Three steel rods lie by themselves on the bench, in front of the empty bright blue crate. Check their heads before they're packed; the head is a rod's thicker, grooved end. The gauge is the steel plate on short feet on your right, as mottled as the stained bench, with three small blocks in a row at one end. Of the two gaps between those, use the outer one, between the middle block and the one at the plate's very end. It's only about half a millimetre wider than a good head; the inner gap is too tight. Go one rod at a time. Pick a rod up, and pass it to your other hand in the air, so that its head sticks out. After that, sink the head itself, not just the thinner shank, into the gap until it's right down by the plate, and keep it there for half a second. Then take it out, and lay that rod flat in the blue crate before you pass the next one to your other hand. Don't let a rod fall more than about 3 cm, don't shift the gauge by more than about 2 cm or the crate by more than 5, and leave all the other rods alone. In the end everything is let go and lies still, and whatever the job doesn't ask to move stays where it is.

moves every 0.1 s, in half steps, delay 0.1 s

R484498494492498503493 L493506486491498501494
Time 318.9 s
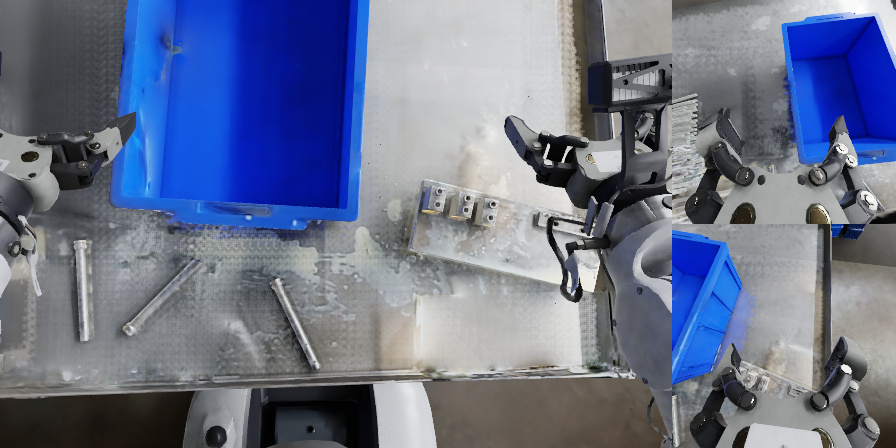C585 R561628293491557582599498512121e605638192 L440624293514558580599501483121e392635193

R469496490485494506494 L487510470481494501493
R432484481471488510481e552408583 L471516440465488502477e396382508
R403480475456484513483e580340610 L458524415452484504480e352306500
R413470475453484506473 L439536404446484513469e383300488
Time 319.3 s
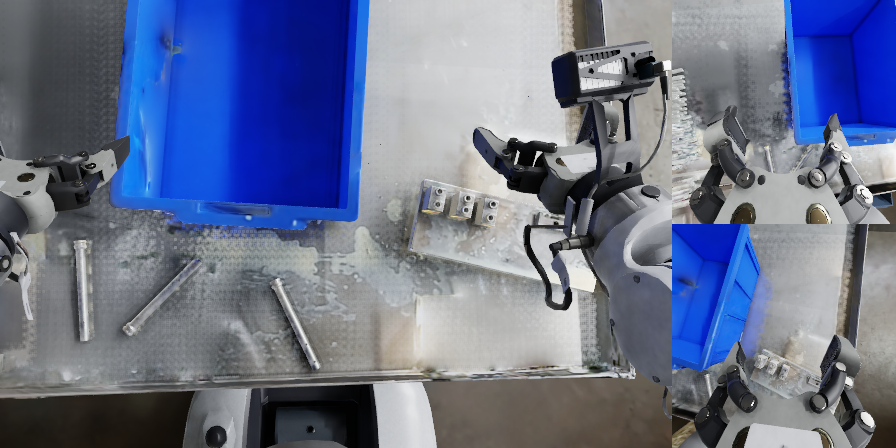C585 R548629288480570568598510519105e608629202 L438628283511573567599495489103e383623194

R407466477451484509481 L443540406446484510479
R394462476449482513472 L452556416448484506472
R391464475450482515481 L459568426452486504482
R391468475451482514473 L468584435456488503478
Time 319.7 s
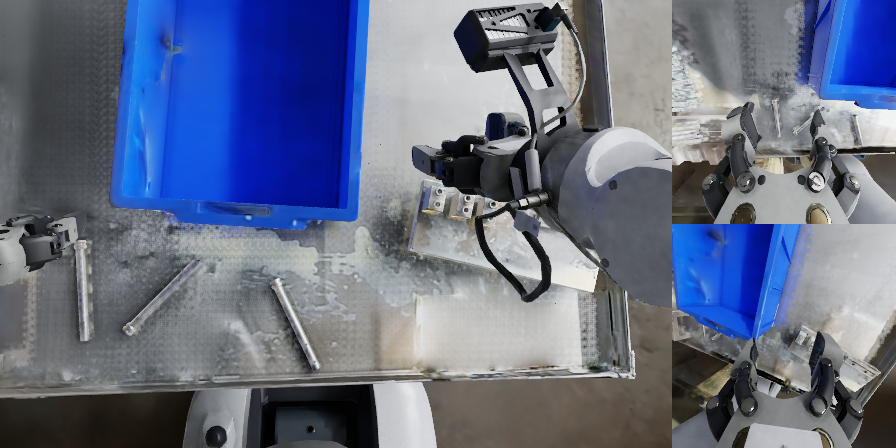C585 R527625281465588532593528524071e609603223 L428639264502594534600498501068e368595192

R390472474451482514482 L476592444462490502486
R405476478459484511479 L487588456471494500485
R420482482466488511488 L492582467477494499491
R447490490478492507490 L496558481484496499494e501500509
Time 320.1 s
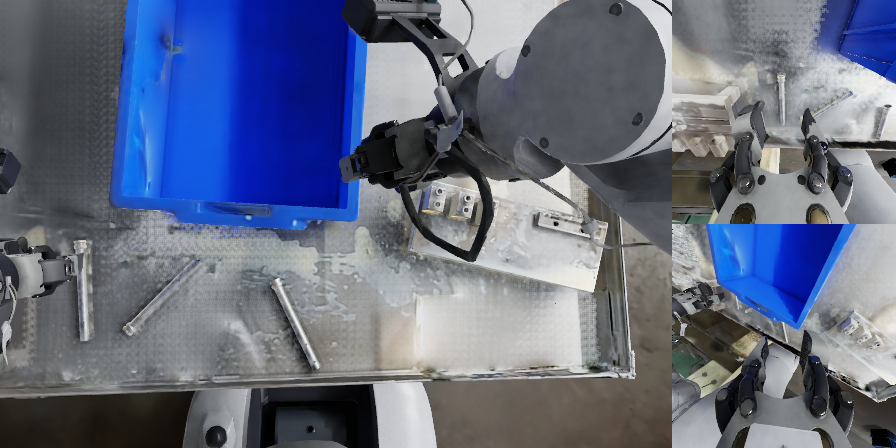C585 R507620275454589497586546522042e598592236 L424656254500599511600499508045e368593191

R468494493488494503495 L498538487490498500500e500492510
R485496496494498502500e492480506 L495514496
R494498499e498484501 L497504499
R502500503
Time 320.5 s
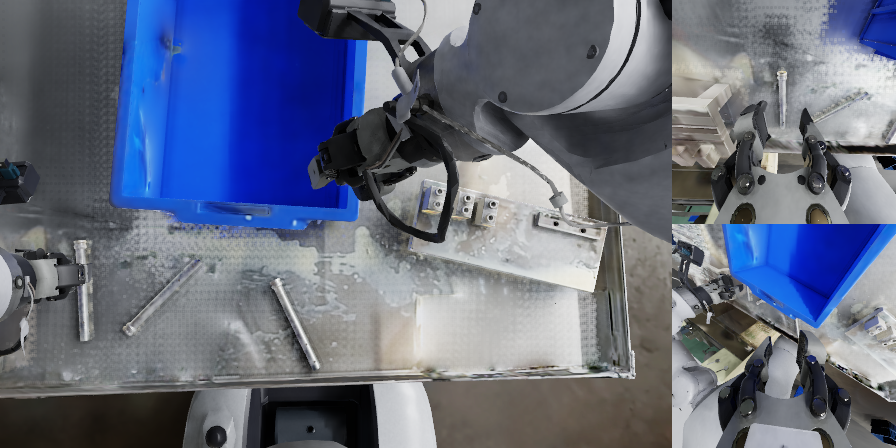C585 R500619273451586487584550521035e593589239 L424662252500600505600500509042e368594192

hold
hold
hold
hold
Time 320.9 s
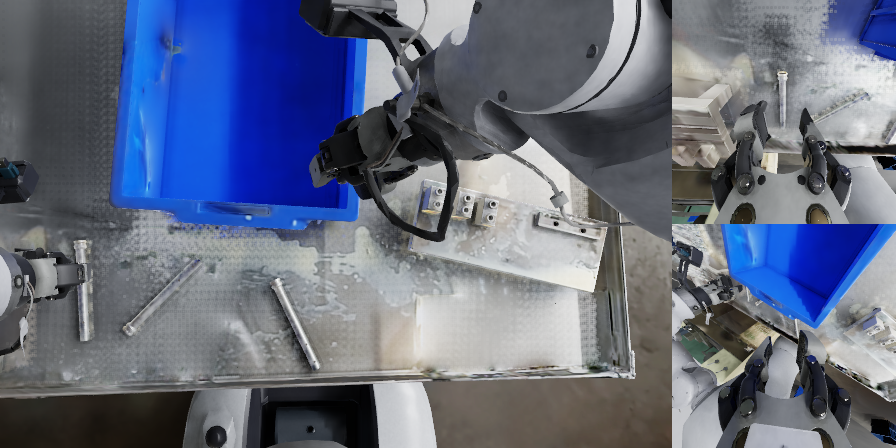C585 R500619273451587488584550521035e593589239 L424662252500600505600500509042e368594192

L498514501497502499495
L497526499496502501495
L499542498493502500493
L499552498492504498495
L499546498494502499500e503506512
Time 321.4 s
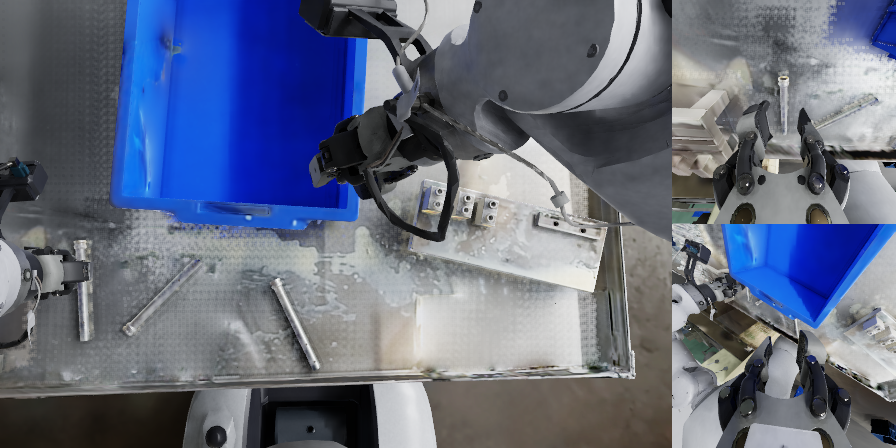C585 R500619273451586488584550521035e593588239 L423668252500600502600500507035e369596194

L501534497e501498509
L499518498
L499512498
L502506499500500500468
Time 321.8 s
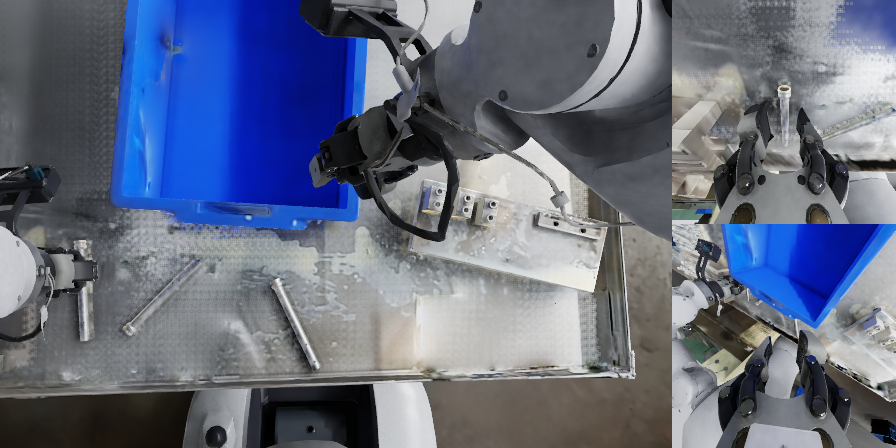C585 R500619273451587488584550521035e593588239 L423674252500600500600500507033e369597195

L503504498498500501468
L502502499500500500481
L502500499500500500492
L502500499500502500492
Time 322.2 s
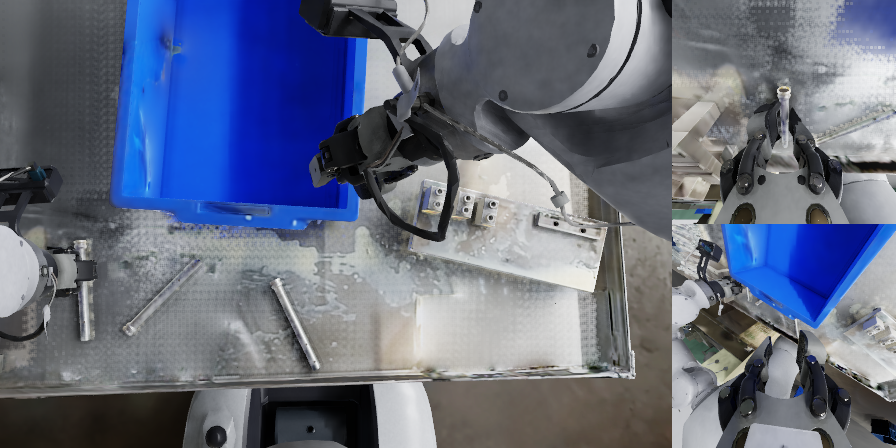C585 R500619273451587488584550521035e593588239 L423675252500600500600500507010e369597195

L502500499500502500492
L502482499
L502464499
L505432507502520499492
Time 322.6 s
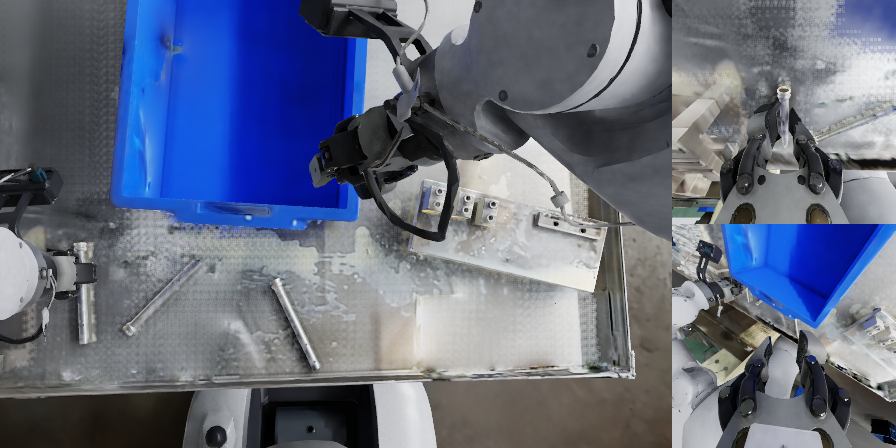C585 R500619273451587488584550521035e593588239 L423673251500600499600500506010e369596195

L510410508502540499492
L516404513504560499492e497448521
L522408511504572499492e499424527
L526416509505576504492
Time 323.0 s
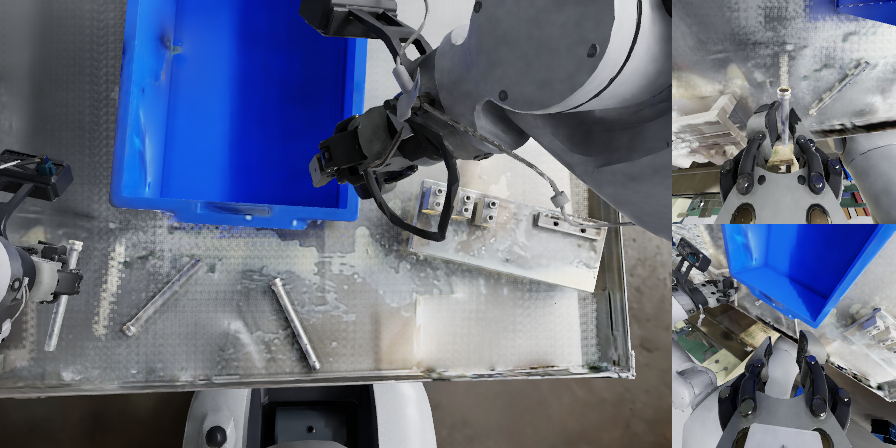C585 R500619273451587488584550521035e593588239 L427655251501600498594498466010e369587198

L531420510508580504492
L543436509509580503492
L551450507511578502492
L557460502511576502492
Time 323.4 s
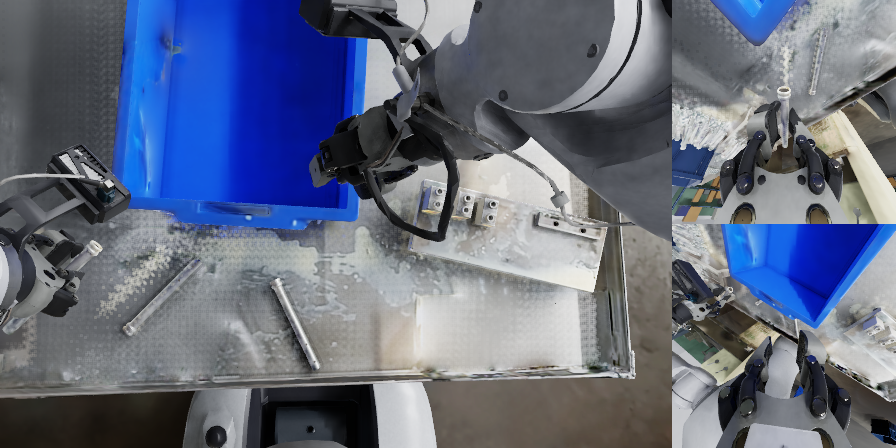C585 R500619273451587488584550521035e593588239 L434643252500600503565502424010e371577204

L562466501512576504492
L564466502512578504492
L566466504511578502492e526462538
L568468504513576501492e525458534
